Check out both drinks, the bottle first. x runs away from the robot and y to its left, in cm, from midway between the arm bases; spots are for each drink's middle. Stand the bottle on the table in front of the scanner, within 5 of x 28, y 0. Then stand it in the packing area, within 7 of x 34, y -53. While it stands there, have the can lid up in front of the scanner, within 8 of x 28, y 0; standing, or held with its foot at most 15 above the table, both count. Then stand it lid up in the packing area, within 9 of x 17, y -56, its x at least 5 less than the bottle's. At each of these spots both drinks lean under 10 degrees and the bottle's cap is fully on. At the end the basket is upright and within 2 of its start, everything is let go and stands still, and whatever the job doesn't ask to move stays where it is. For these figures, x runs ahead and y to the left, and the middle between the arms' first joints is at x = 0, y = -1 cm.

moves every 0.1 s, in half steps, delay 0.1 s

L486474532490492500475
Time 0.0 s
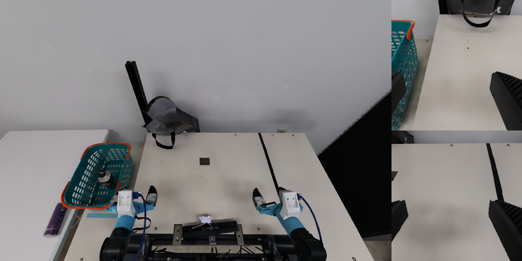C550 R579676316489548587599506510095 L436676321496541591600503504095

L472450564482486498475
L455448578479480498485
L446458580483476497500
L444478574485478496500
L439492566487478495500
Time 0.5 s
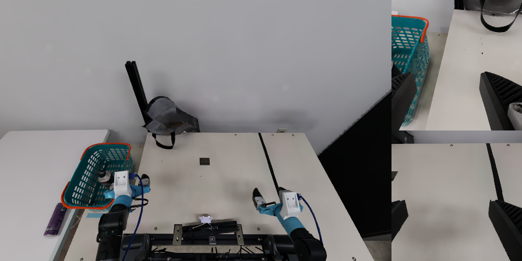C550 R579676316489548587599506510095 L429671332486554583599503515071

L430500560487476495500
L427506556487476495500
L427512549487476495500
L424518544489476495500
L420520539491476494500
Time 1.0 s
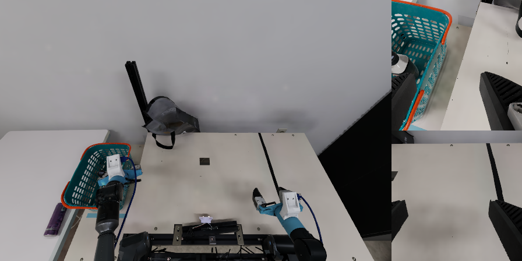C550 R579676316489548587599506510095 L415673342475564572595503531071

L417524532491476494500
L418528526491478494500
L420528525492478496500
L421534519494480495500
L420536515494480495500
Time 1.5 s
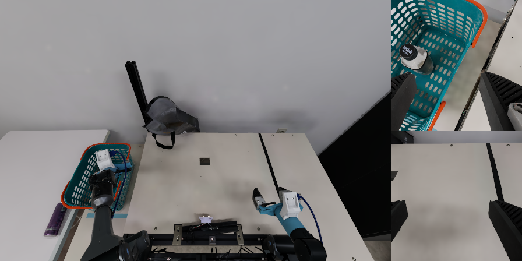C550 R579676316489548587599506510095 L398681346467573560589503546071

L419538511494480495500
L423540508494480495500
L424540507497480495500
L430538505497482495500
L447528505498488497500
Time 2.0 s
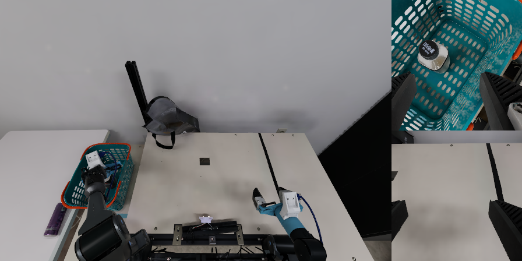C550 R579676316489548587599506510095 L383691346462578550582502558071

L459524507500490497500
L467522509502492499500
L469522508502494499500
L471518508
L475514510503496500500
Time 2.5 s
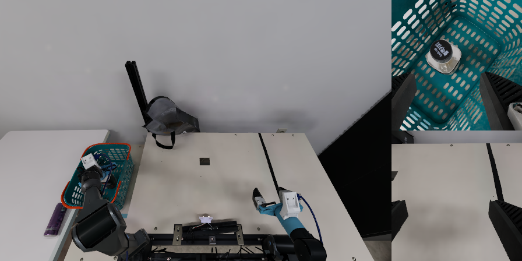C550 R579676316489548587599506510095 L376698345462580545578502563071

L478510511
L480508509503496500500
L480508507
L481508508503496500500
L484506509
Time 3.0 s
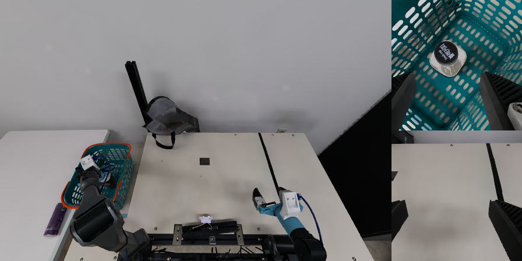C550 R579676316489548587599506510095 L373701345461581544577502564071

L489502508
L490498507
L490496507
L493496507
L493496507
L493496507
L493496507
L493496507
L493496507
L495496506
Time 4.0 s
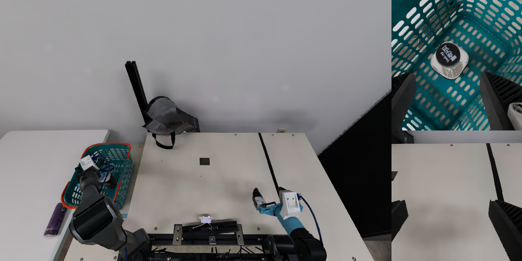C550 R579676316489548587599506510095 L372702346461581544576501565071

L497498502
hold
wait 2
L486524512
L476544522
L471554528
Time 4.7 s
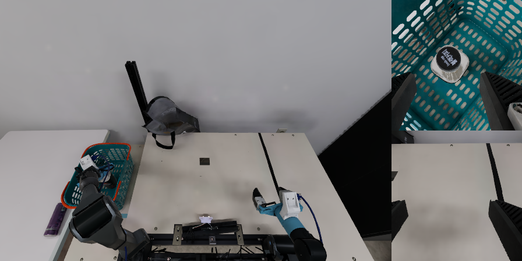C550 R579676316489548587599506510095 L370704347460580545576501565071

L474546526
L478536521
L481526518
L486522515
L489516513
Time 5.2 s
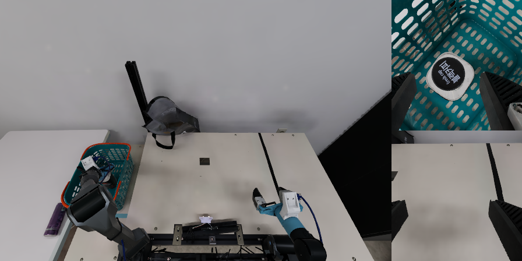C550 R579676316489548587599506510095 L366713352461580545576501565071

L491514509
L491512509
L491512509
L491512509
L493512507
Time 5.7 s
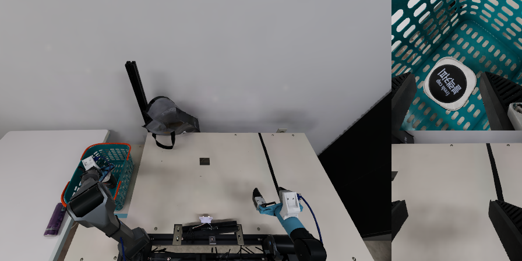C550 R579676316489548587599506510095 L364716353461580545576501565071

L496506505
L498502504
hold
hold
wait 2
L500500500500500500460
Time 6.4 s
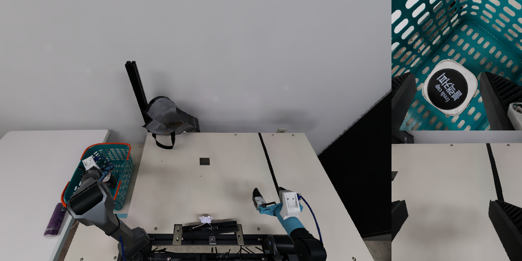C550 R579676316489548587599506510095 L363717354461580545576501565071

L500500500500500500460
L500498500500500500460
L500498500500500500462
L503502498497500500464
L503502498497500500464
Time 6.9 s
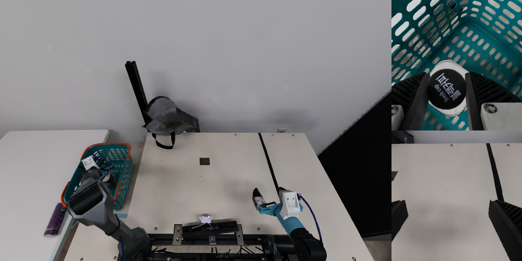C550 R579676316489548587599506510095 L363717354460580545576501565037

L503458498499500498464
L503414498
L505376497
L505356497
L510356493
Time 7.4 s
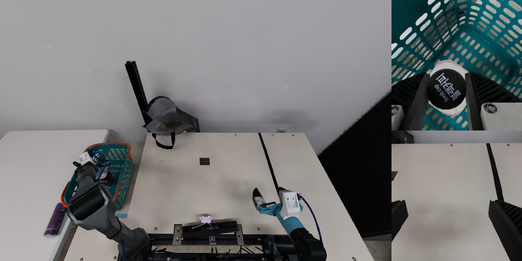C550 R579676316489548587599506510095 L363705355461580545576500565037

L517362490
L524366488497502500490
L531366488497504500490
L526408492
L519452492
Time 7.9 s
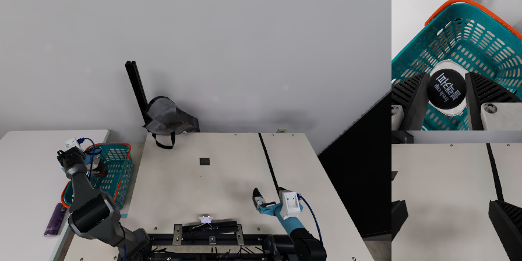C550 R579676316489548587599506510095 L364677355461580546576500565037

L513486491
L510496493
L508494494
L508494494
L508494494
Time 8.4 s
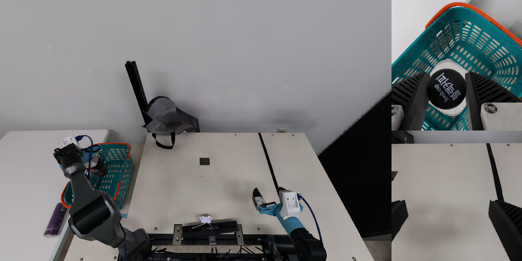C550 R579676316489548587599506510095 L365674355461580546577500564037

L507494495
L507494495
L507494495
L507494495
L507494495
L507494495
L505494497
L503496498
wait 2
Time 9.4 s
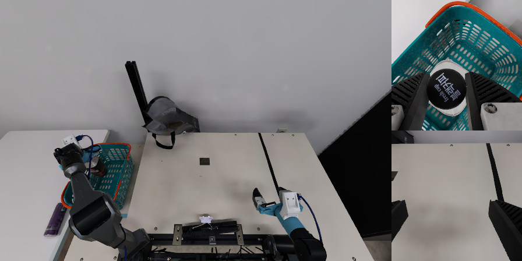C550 R579676316489548587599506510095 L366673354461580545577501564037

hold
hold
L519462499500504500490
L537422496500508500490
L561418496500512500490
L576434493501516502490
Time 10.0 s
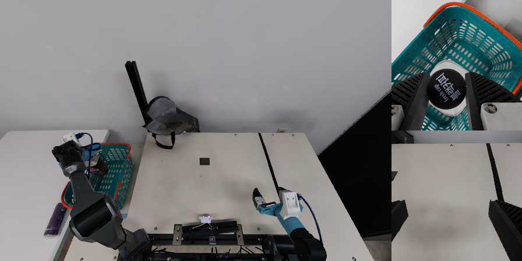C550 R579676316489548587599506510095 L370667354463581546578501562037

L580462492500516500490
L582482491497518500490
L585494489497518500490
L588500489497520500490
L588502489499520498490
